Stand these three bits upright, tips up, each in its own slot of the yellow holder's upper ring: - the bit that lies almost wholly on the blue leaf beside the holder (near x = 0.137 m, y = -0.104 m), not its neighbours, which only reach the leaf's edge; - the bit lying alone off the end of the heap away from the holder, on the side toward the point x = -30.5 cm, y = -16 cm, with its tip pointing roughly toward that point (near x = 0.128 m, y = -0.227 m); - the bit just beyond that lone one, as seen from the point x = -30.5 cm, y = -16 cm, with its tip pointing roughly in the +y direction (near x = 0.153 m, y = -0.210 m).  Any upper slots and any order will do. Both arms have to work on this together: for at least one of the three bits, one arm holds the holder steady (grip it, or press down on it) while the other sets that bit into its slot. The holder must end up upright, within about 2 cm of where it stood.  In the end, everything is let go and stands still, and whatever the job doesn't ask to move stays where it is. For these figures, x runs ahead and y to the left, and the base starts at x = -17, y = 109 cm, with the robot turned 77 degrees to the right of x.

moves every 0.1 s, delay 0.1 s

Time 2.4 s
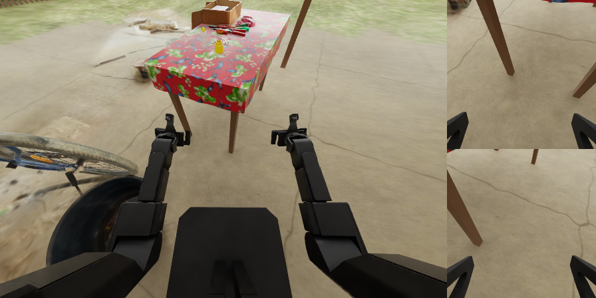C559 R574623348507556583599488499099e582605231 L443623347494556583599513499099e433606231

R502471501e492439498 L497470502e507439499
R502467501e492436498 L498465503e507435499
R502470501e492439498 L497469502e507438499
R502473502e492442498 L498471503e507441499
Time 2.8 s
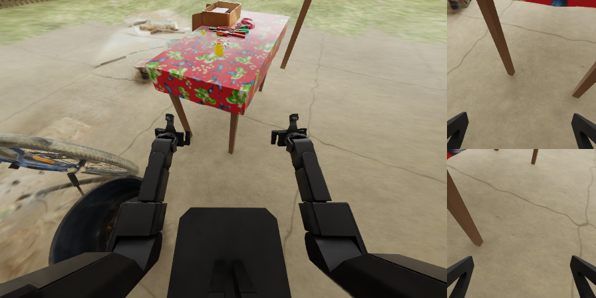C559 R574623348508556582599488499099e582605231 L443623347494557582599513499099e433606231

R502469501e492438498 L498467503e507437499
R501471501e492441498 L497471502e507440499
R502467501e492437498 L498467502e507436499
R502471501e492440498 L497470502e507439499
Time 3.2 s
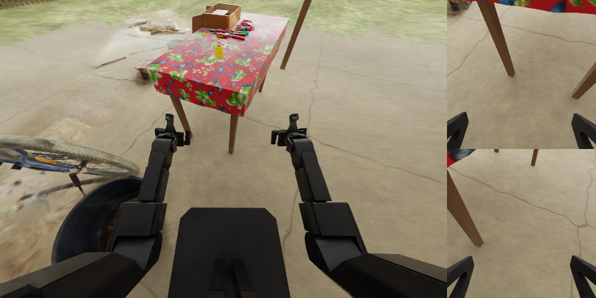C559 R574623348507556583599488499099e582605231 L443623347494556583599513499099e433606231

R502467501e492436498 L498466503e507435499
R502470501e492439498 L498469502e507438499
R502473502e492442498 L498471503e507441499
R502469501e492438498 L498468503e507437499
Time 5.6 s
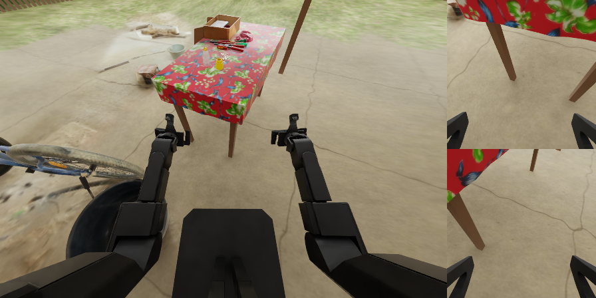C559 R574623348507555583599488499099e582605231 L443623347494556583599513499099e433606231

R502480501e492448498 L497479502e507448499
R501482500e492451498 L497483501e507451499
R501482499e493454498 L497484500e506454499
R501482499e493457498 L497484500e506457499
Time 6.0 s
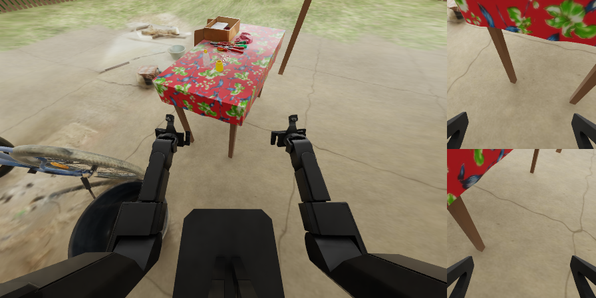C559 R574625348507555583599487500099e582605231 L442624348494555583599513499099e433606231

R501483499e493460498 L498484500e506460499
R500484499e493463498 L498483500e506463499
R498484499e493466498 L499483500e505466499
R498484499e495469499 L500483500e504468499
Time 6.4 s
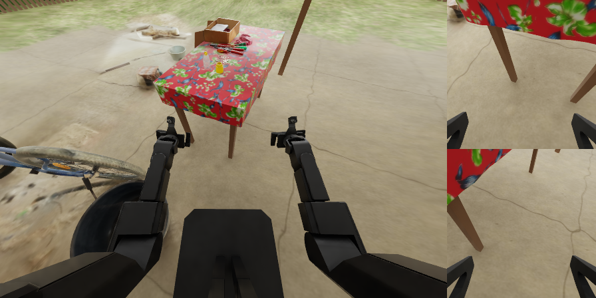C559 R574628348508555583599487499099e582605231 L442627348493555583599514499099e434606231

R499483500e496471499 L500483500e503471499
R500483500e497474500 L500483500e503474499
R500483500e498477500 L500483500e502477499
R500483500e499479500 L500483500e501479499
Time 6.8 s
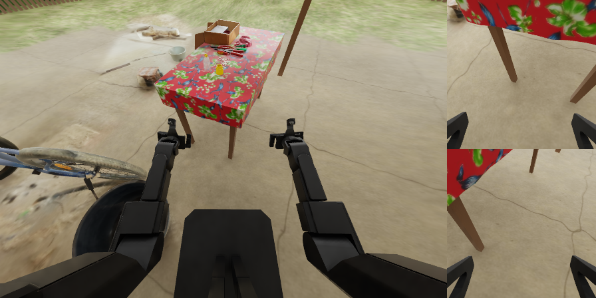C559 R574630348508555583599487499099e581606231 L442630348493556583599514499099e434606231

R500484501e500482500 L500484500e500482499
R500487500e499485500 L500486500e500485500
R500490500e499488500 L500489500e500488500
R500493500 L500492500
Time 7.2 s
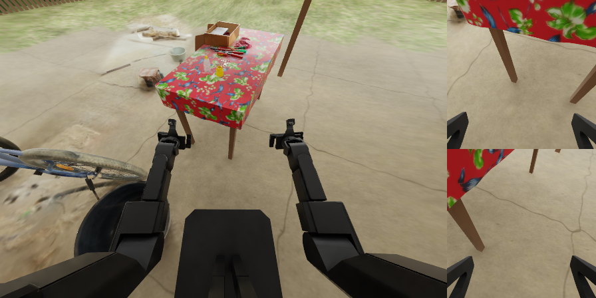C559 R574631348508555583599487499099e581606231 L442630348493556583599514499099e434606231

R500495501 L500495500
R500498501 L500497500
L500498500
L500498500
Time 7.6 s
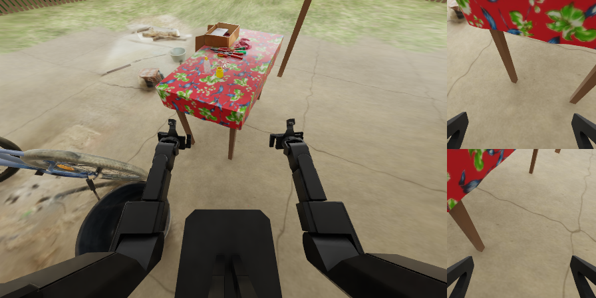C559 R574630348508555583599487499099e581606231 L442630348493556583599514499099e434606231

L500498500
L500498500
L500498500
L500497500
L500498500
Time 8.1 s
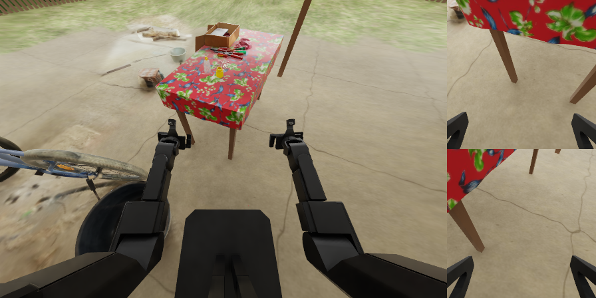C559 R574631349508555583599487499099e580606231 L442630348493555583599514499099e433606230

L500498501
L500497501
hold
R485495494501496501500 L490492491498500499500
R472492489501492502500 L480486482496500499500
R463490485501490503500 L469477478497499501500
R472492489501493502500 L475483484
R472490490502493502500 L479483485499500501500
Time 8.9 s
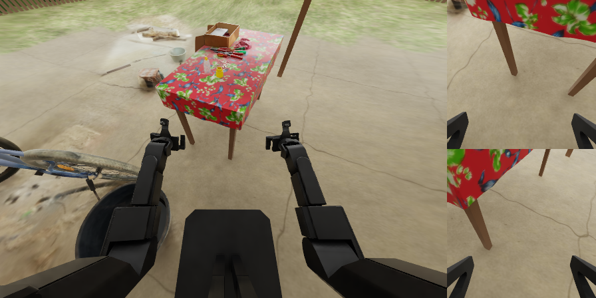C559 R565629345499554584599489508099e580606228 L434626342493560580599512499099e429605226

R466489488502491503500 L479482480497501499500
R459488484502489504500 L468478476497499501500
R471491488501493503500 L476483484
R473490489501493502500 L481482486499500501500
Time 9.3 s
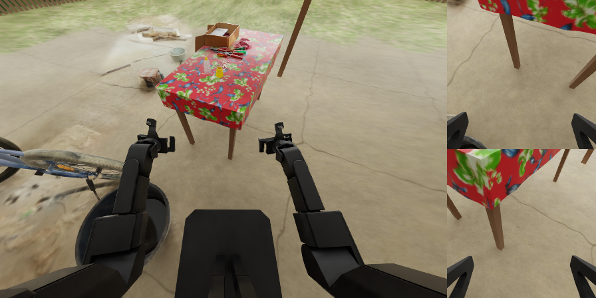C559 R554627341489553584598491519099e578607225 L426621336494564577599510500099e423603221

R467489487502491503500 L480483480496501499500
R459489483502489503500 L468479475497500501500
R472493487501493503500 L477483484
R472490489501493503500 L481484484498500502500
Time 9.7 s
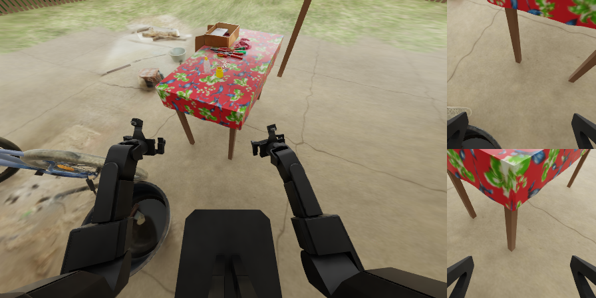C559 R543624337478551583595493529099e577607223 L418616328496568573600507499099e416599216

R467488487502491503500 L480483480496500500500
R459487483502489504500 L470478476496499501500
R472492487501492503500 L479483485
R473491488501493502500 L482484485498500502500
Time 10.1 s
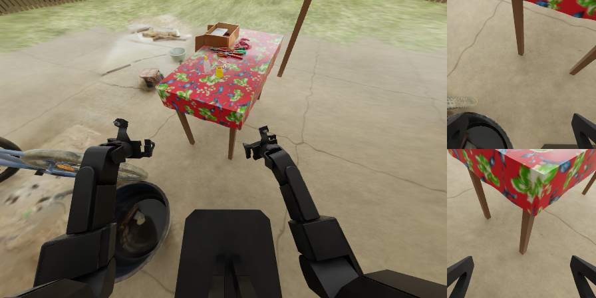C559 R533622333468549581592495539099e576607222 L410611322496572570600506500099e411596212

R468489486501491503500 L480483480496501500500
R459487482502489504500 L470479476496500501500
R472491486501493503500 L478483485
R473492485501493502500 L482485485498500502500
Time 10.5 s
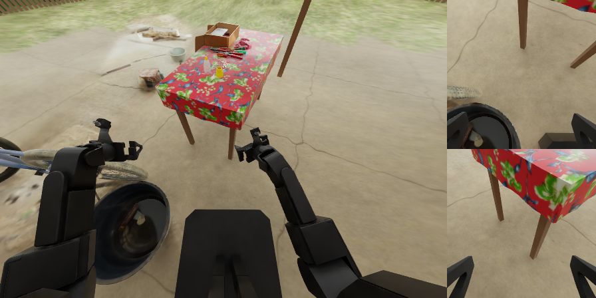C559 R522620329459547578588497548099e575607222 L402606315497575566600505500099e405591207

R469490483501491503500 L481484480496501500500
R461489480501489503500 L471479476495500502500
R473492486501493503500 L479483485498500503500
R474491485501493503500 L483484485498501501500e479476486
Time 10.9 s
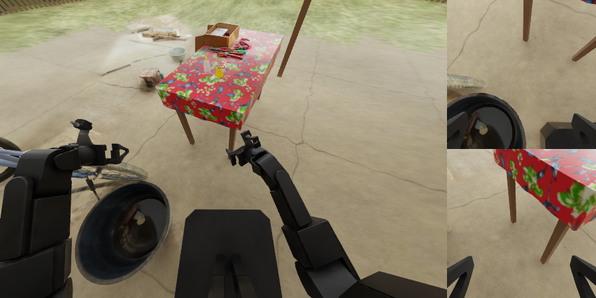C559 R511617325450545574582498557099e573608222 L394601308497579562600504500099e399585202

R470492481501491502500 L481484479496501499500e476469482
R462490477501489503500 L468479475494500504500
R473492484501493503500 L481484486497500502500
R475492484501493503500 L483487486497500501500
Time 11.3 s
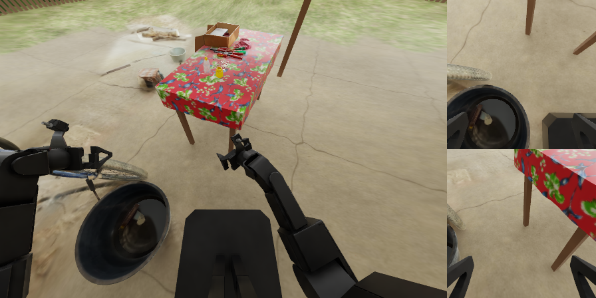C559 R500616320441542569576500565099e571608222 L386596301498581558600502500099e392575196

R471493480501491502500 L480486480495500499500e480465483
R463492476501489503500 L469481476494499501500e475454480
R475493483501493502500 L477489484495500503500
R476494483500493502494 L481491488497499501500
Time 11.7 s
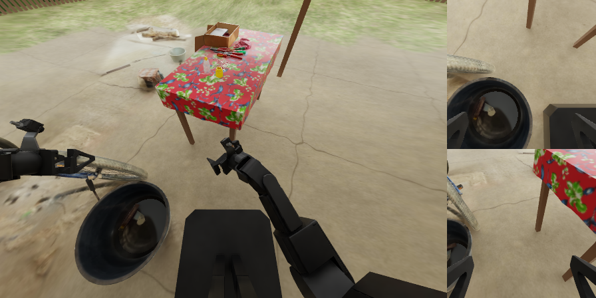C559 R490614314433540562568500573099e569608223 L379590295500584554600501499099e386565191

R472495479501491502495 L482493483495500499500e489471488
R464493475501489502500 L475489480495498500500e486462485
R476495482500493501500 L480492487495499502500
R477496483500494502500e500499506 L491496496
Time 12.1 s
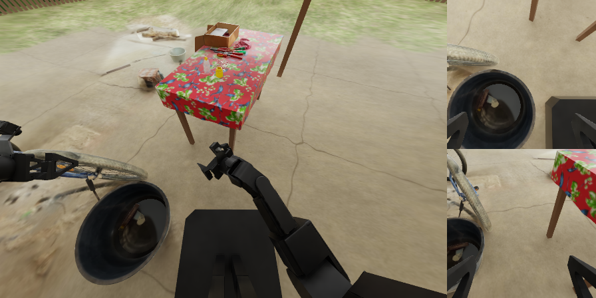C559 R480612308426537555560501580094e566609223 L373587289500587550600500499099e383557187

R472497479500492501500e500499508 L497500499
R466499473501488501500 L497500499e492481498
R480498486501492501500 L497500499e491478498
R479496487501493501494 L497501496496501502500
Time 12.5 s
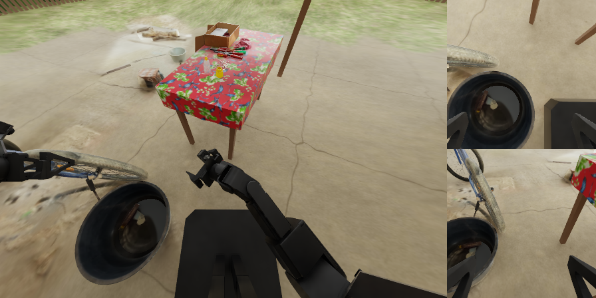C559 R471612300420536547551502586094e564609225 L373587288501587549600500499099e382554187

R472493483501491501494 L498498501
R464493477501489502500 L499498501
R477494486501493502500
R479497486501494501500e498498515 L500498501e495486499
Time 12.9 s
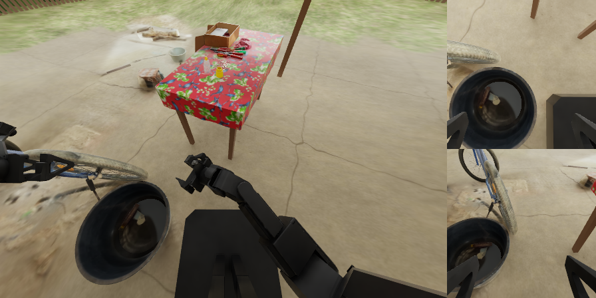C559 R460611293414534539542502591088e561609228 L373588288501587549600500499099e380551187

R474497482502492501500e497498518 L500498501e495485499
R467497475502488501500
R480499485500493500500
R477496484500493501494 L501498500
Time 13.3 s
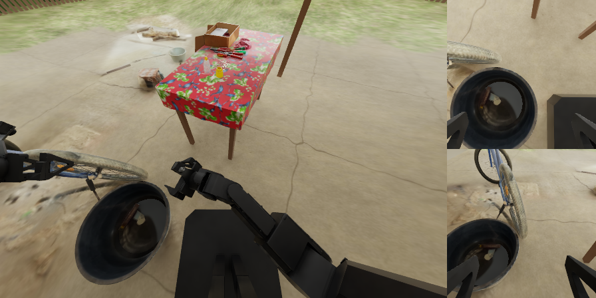C559 R451610287410532531533501594088e559609232 L372587288500587549600500499099e379549187

R473494481501491502494e491497518
R469495478501490501500e489496522
R478496485501492501500
R482497488501494501500
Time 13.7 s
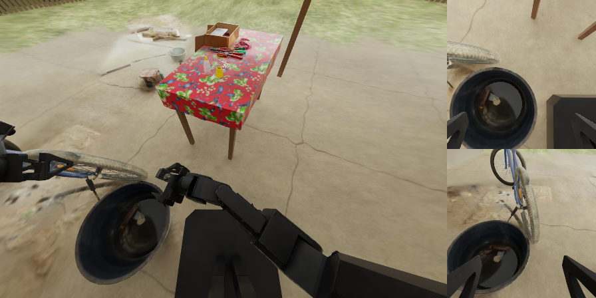C559 R441609280407529521522500597083e554608237 L372587288501587549600500499099e379548186

R484498488500494500500 Le498492500
R483496487500494501500 Le498492500
R486496490501495501500e496495517
R489498491501496500500e499495518 L501497502
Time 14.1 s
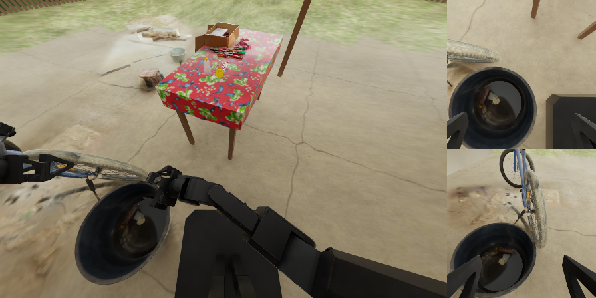C559 R435608277405528516517501599083e552608239 L372588288501587548600499500099e379547186

R493500493501496499500 L500497502
R495501494 L501497502
R494500493500497500500 L501498502
R492497492501496501500e499496513 L501498501
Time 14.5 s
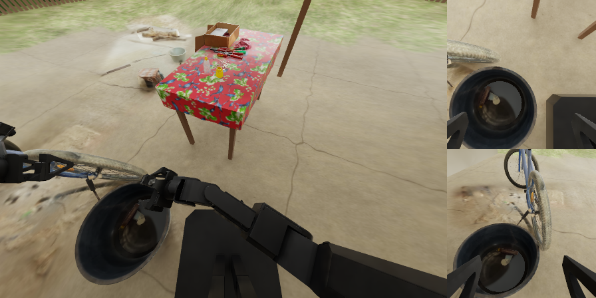C559 R433608275405528514514500599083e551607243 L372588288500587548600500500099e379547186

R492497493501497501500e499495516 L501498501
R496499496
R499501496
R501501497
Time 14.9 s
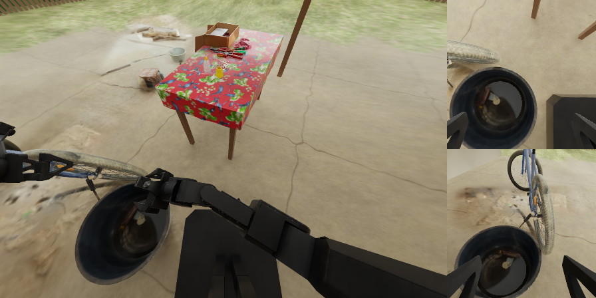C559 R431607274404527512512499599083e550606246 L372587288500587549600500499099e379547186

R501500497
R501500497
R501500497
R501500499
hold
